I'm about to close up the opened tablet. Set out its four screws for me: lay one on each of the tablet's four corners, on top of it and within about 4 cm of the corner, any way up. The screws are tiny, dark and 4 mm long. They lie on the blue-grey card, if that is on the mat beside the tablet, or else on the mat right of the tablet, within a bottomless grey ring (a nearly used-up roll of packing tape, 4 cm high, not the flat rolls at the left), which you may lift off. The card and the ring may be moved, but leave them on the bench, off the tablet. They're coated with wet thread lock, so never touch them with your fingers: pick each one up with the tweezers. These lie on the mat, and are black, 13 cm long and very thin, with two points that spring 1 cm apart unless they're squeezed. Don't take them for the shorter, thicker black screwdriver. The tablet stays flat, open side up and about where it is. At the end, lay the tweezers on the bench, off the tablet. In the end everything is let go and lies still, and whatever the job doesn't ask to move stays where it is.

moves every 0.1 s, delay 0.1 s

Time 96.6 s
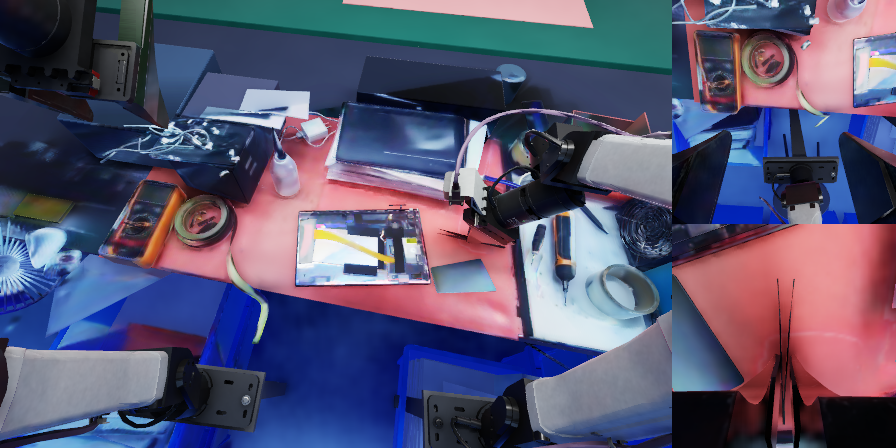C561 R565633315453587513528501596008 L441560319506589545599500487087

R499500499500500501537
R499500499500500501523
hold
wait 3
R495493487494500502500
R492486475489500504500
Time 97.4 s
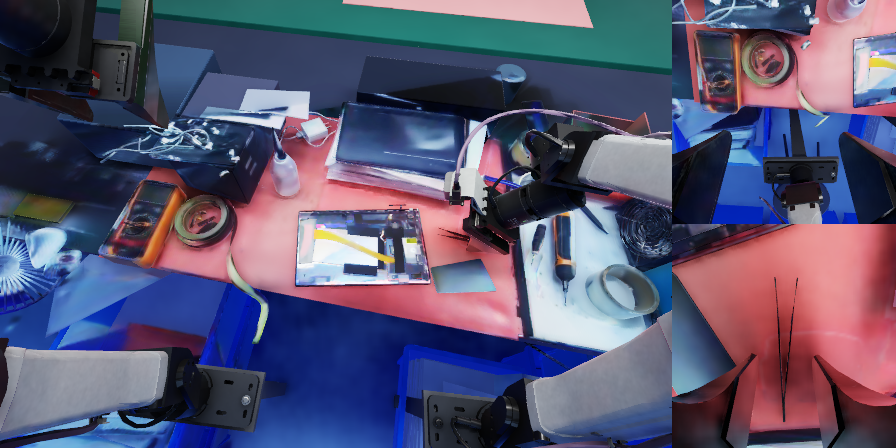C561 R565633314453587512528502596044 L441560319506589545599500487087

R492472474489499504500
R494459479492499503500
R500451492499498501500
R505448501504498500500
R509460512508500499500
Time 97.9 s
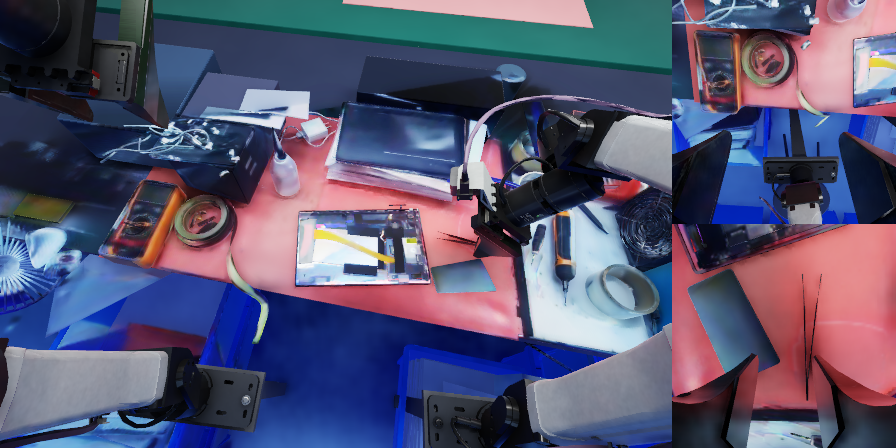C561 R564622309450587504527511596044 L441560319506589545599500487087

R511472518511502498500
R506483513508501498500
R502487509506500499500
R501488509506500499500
R500489507506500499500
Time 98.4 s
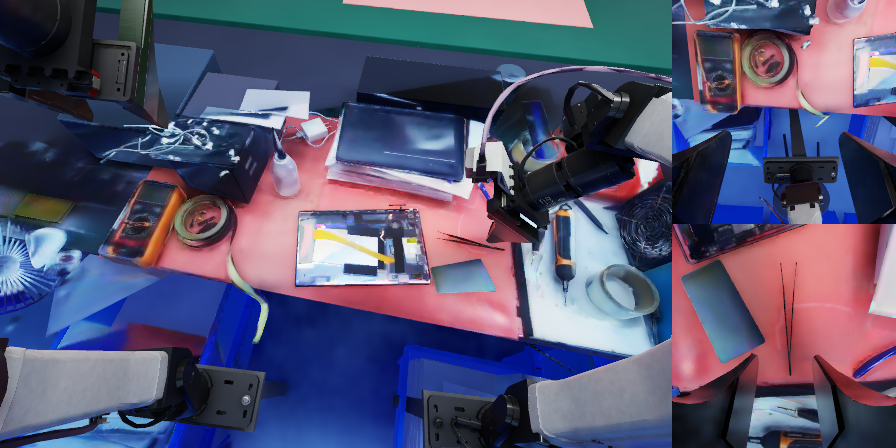C561 R567618312452587509528506596044 L441560319506589545599500487087

R500489506505500499500
R500489506505500499500
R500490506505500499500
R500493505504500499500
R499497504
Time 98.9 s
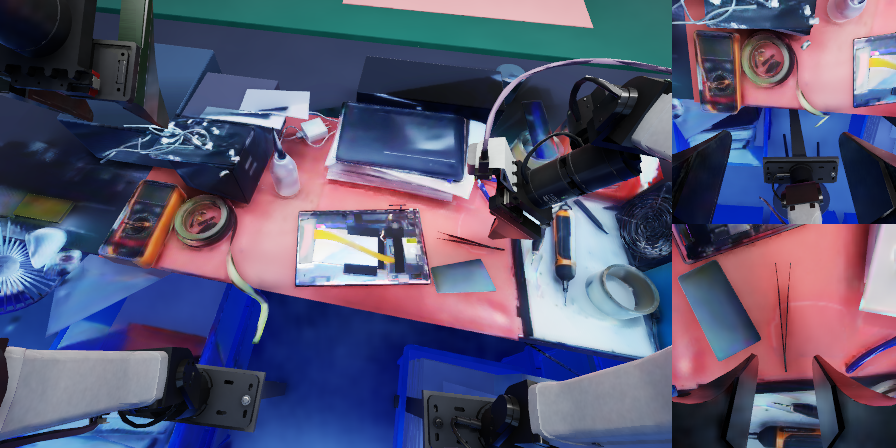C561 R567615313452587512528502596044 L441560319506589545599500487087

R499499503
R500500503
R501500503
R501500503
R500500503
R500501502
hold
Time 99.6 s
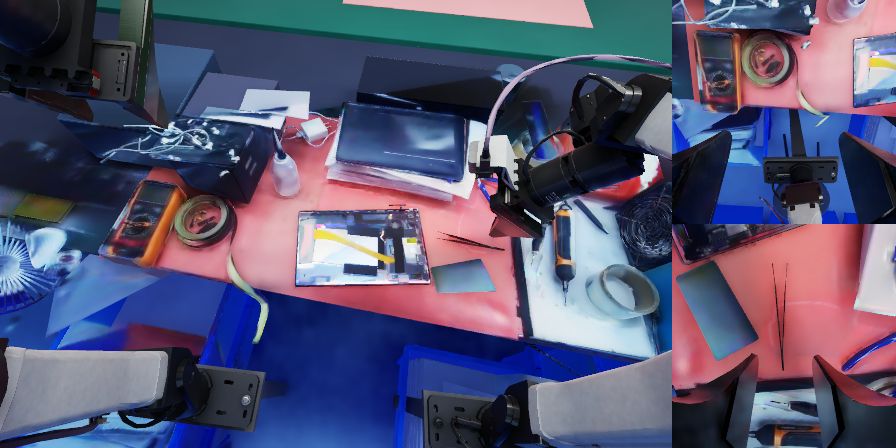C561 R567615314453587513528501596044 L441560319506589545599500487087

hold
hold
hold
hold
hold
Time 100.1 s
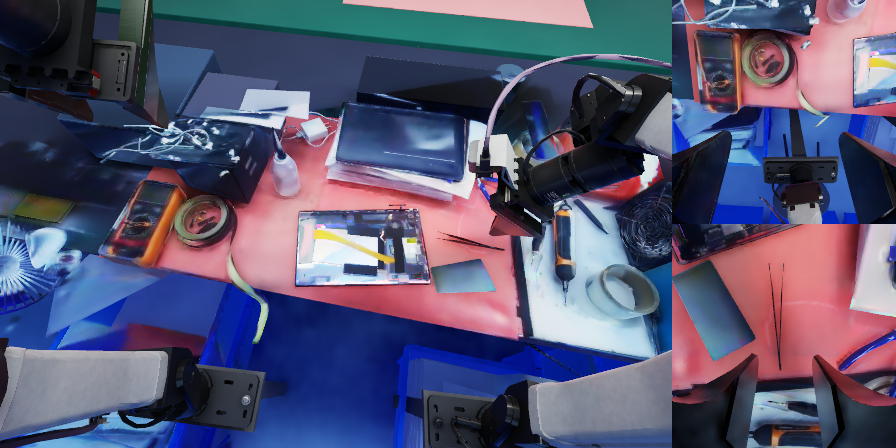C561 R567615314453587513528500596044 L441560319506589545599500487087

hold
hold
hold
hold
hold
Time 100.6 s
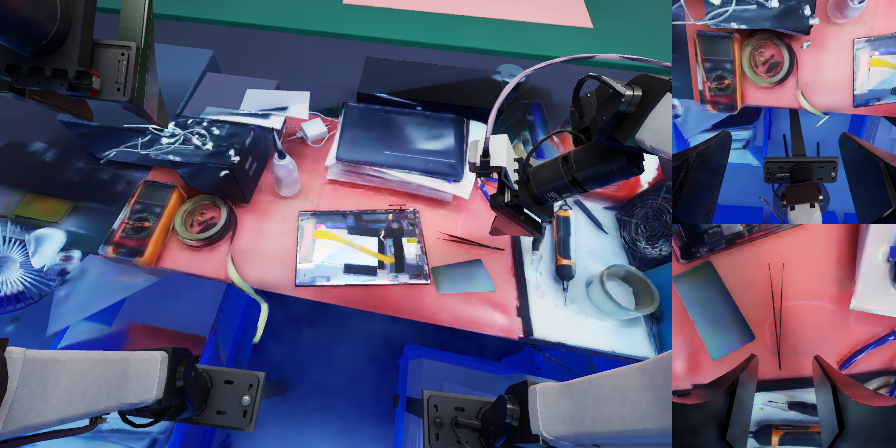C561 R567615314453587513528500596044 L441560319506589545599500487087

hold
hold
hold
hold
hold
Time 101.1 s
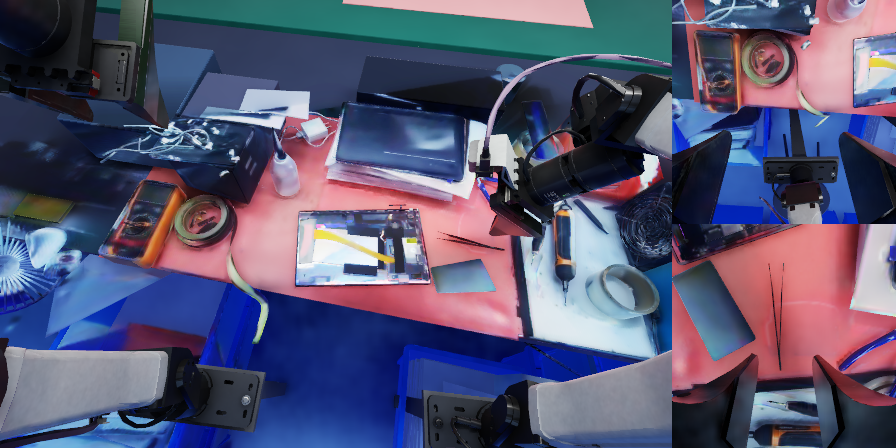C561 R567615314453587513528500596044 L441560319506589545599500487087

done
